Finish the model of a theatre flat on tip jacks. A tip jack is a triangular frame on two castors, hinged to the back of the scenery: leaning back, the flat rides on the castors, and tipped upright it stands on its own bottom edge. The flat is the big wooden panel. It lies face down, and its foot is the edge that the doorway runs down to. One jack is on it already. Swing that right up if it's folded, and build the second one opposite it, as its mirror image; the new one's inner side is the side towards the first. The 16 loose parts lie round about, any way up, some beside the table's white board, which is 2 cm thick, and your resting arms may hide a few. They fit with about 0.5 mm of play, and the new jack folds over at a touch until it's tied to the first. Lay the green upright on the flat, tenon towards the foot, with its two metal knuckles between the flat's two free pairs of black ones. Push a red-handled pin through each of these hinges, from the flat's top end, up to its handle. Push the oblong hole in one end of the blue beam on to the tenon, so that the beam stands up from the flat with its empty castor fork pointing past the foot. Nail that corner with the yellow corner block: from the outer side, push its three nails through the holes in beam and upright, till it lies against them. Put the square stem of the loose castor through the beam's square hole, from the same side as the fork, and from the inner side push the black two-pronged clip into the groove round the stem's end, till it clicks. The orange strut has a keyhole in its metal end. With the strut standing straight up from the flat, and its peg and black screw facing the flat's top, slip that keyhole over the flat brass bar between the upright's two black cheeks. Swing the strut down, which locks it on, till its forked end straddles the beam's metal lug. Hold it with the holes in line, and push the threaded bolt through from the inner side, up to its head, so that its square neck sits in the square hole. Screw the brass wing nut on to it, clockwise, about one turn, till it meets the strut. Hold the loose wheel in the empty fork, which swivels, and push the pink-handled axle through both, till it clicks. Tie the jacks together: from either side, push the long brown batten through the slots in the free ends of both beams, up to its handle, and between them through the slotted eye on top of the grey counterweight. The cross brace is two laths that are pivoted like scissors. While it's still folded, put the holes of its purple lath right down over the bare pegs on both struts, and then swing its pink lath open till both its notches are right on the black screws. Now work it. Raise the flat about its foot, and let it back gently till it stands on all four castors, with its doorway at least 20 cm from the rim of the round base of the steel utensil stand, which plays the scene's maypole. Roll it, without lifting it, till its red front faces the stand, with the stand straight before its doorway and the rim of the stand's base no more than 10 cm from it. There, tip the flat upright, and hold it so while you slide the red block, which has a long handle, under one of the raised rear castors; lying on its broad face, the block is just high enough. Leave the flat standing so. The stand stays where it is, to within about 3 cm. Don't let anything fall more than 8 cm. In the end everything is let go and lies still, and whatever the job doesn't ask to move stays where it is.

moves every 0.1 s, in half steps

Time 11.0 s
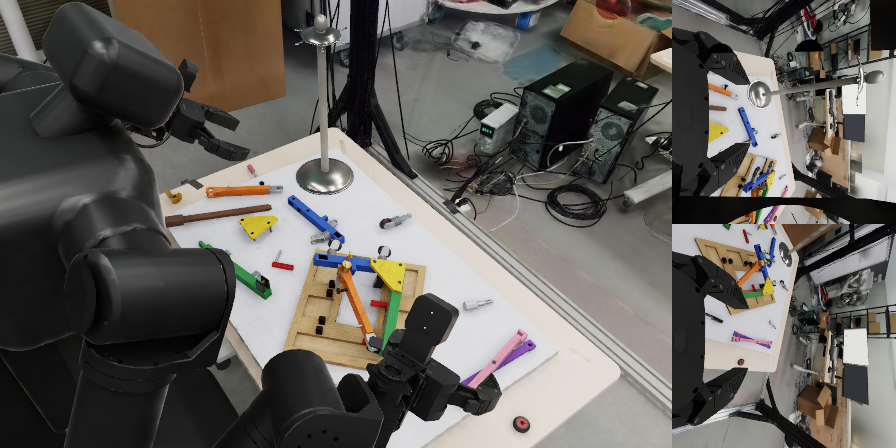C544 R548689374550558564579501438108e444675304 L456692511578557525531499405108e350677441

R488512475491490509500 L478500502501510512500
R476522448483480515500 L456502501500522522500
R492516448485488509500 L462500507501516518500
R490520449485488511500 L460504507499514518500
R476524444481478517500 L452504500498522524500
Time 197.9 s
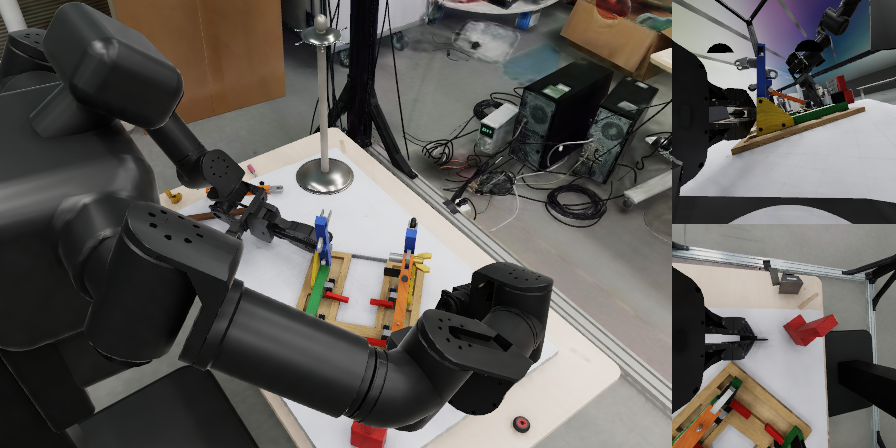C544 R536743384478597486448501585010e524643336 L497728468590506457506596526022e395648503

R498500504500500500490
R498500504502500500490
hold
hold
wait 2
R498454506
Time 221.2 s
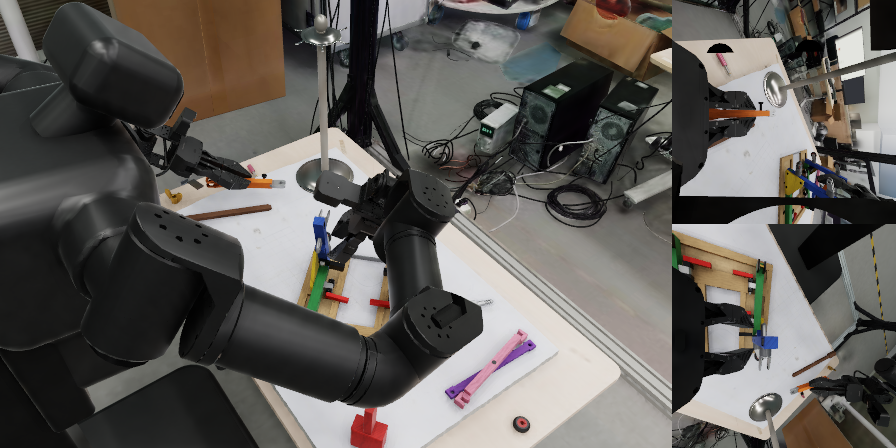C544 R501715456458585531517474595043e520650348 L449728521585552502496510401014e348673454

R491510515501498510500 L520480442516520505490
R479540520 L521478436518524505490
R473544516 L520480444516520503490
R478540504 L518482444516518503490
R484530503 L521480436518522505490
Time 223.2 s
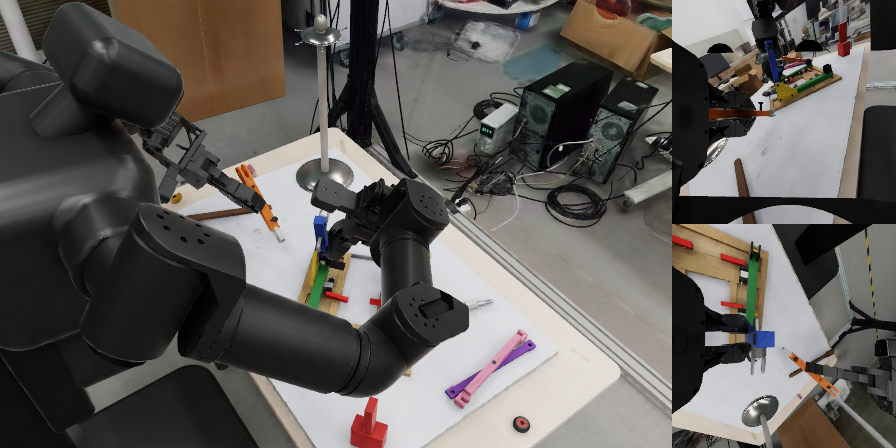C544 R497723460455583532517473595018e517653353 L461718486577563488453569555014e341658471

R496506496 L520480442516520505490
R496508498 L525476438520522504490
R496508498 L524476440516520501490
R496508496 L522478442516520503490
R496506496 L521478438518522505490
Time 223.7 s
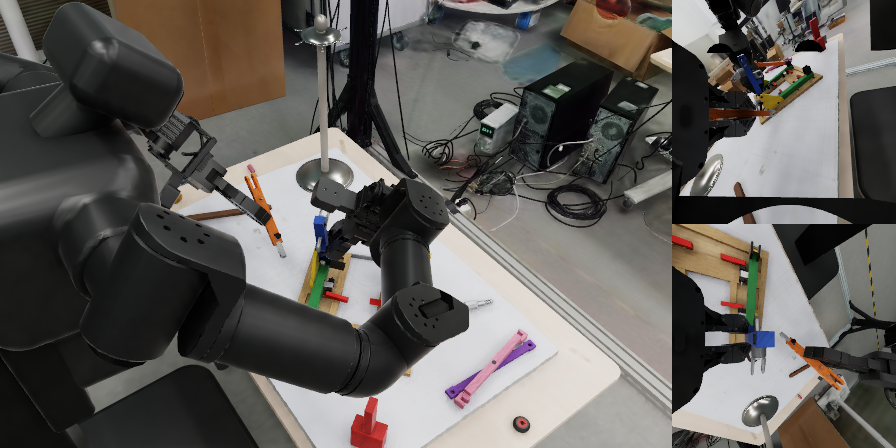C544 R497723460455583532517473595018e517653353 L465714472571569486460556572014e345659475

R498506498 L524474442514522501490
R496508498 L522476440514522503490
R496508496 L523476436518522505490
R496506496 L522476440516520503490
R496508498 L522478440516522503490e551504536
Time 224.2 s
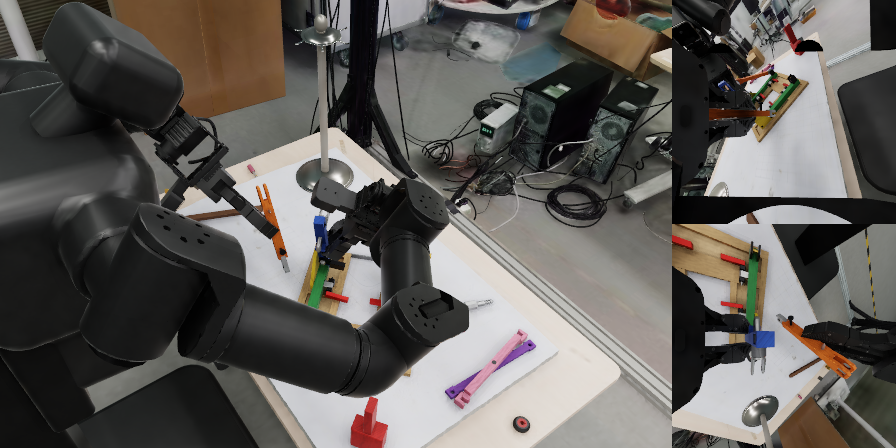C544 R497723460455583532517473595018e517653353 L470709458565574484472543586014e355661482

R496508498 L523478434518524503490e567512535
R498506496 L522478440516520503490
R496506496 L521476438514522503490
R496508498 L525474434518524503490
R496508498 L524478444516520501490
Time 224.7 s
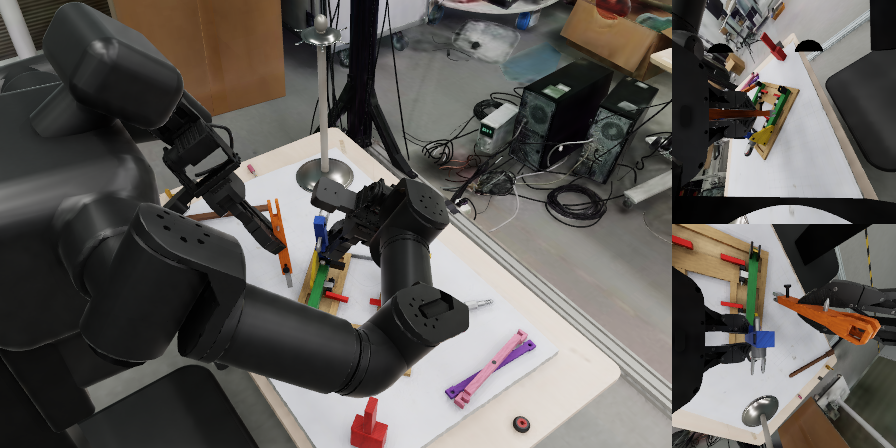C544 R497723460455583532517473595018e517653353 L475705443559579485487528595014e374666487

R496508496 L522478442514520503490
R496506496 L521478438518522505490
R498506498 L522480442514522503490
R496508498 L522482444514522503490
R496508496 L524480442518522505490
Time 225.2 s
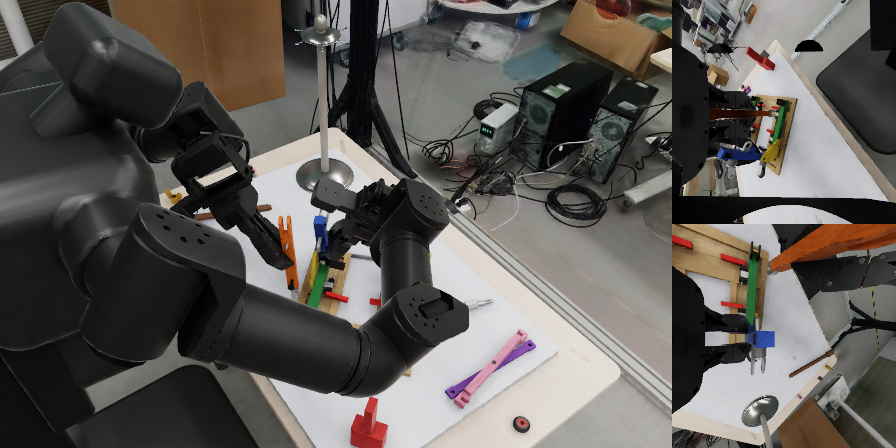C544 R497723460455583532517473595018e517653353 L480700429553584487504513599014e398670485

R496506496 L520482444516520503490
R496506498 L518492452514518503490e585468508
R496508498 L515500457514516505490e579460512
R496508496 L513500463514514503490
R498506496 L510500471510510501490
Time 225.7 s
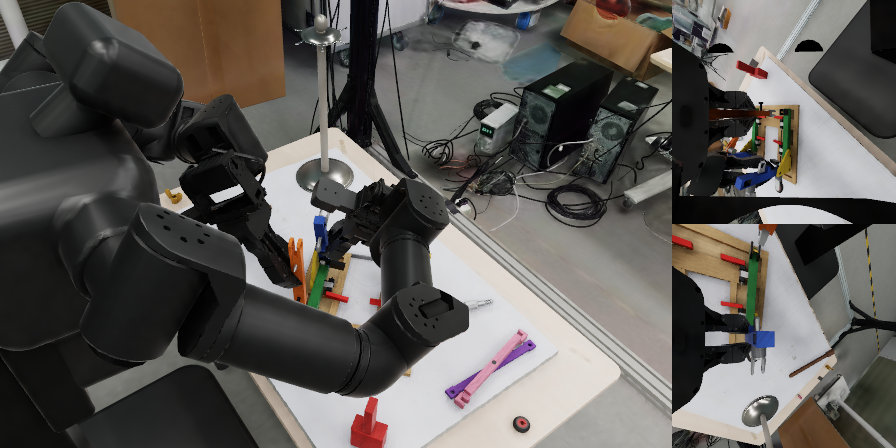C544 R497723460455583532517473595018e517653353 L484698418549586490518501598014e417666483

R498506498 L505510486504504502490e525474514
R496508498 L502518498e508470527
R496508496 L501518508
R496506496 L498514502
R496506498 L498512500
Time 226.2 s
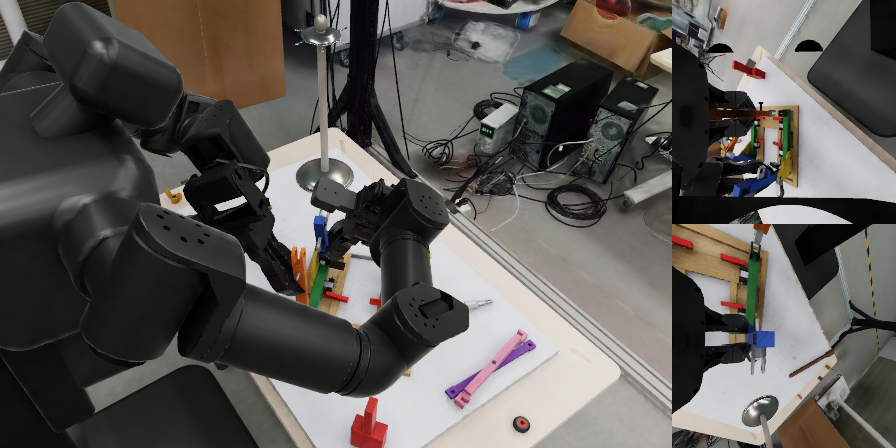C544 R497723460455583532517473595018e517653353 L485702416549587490519500598014e420662486

R496508498 L496514500e501482518
R496508496 L496516500e502476520
R498508496 L500510504
R498506498 L498506500
R496506498
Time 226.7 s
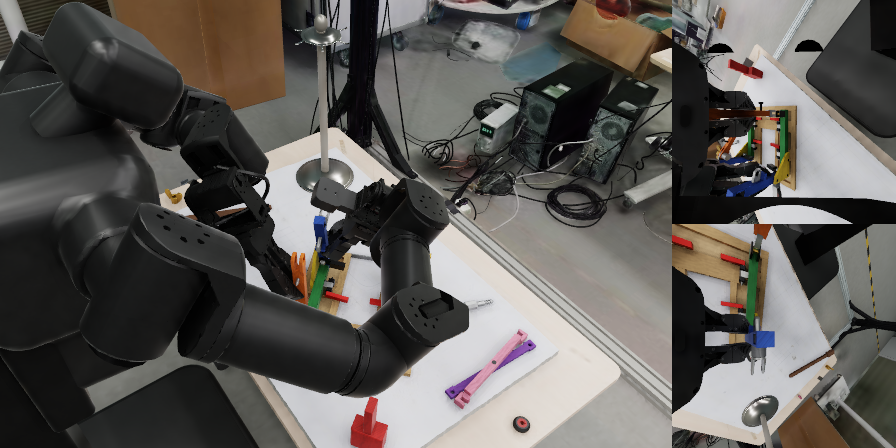C544 R497723460455583532517473595018e517653353 L485705416549587490519500598014e420660488

R496508496
R496508496
R498506498
R496506498
R496508496
R496508496
R496506498
R496506498
R498508496
R496508496
R496506498
R496506498 L500504502
R496508496 L498510502500502500490
R498508496 L496512504
R498506498 L498508502
